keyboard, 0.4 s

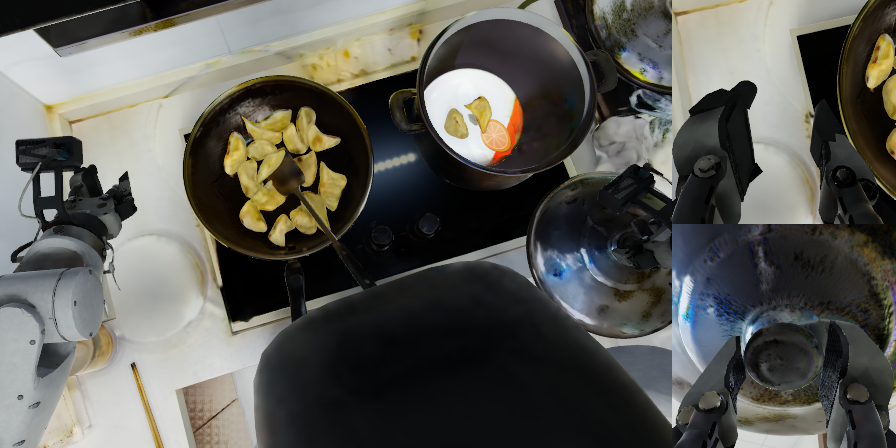R 450 764 110, -12 99 11, 80 3 60, 45. L -323 701 193, -7 67 74, 100 0 9, 29. Camera 995, 0 98 18, 100 0 0

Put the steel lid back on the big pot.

R> a16 r71 w25 i1 x45
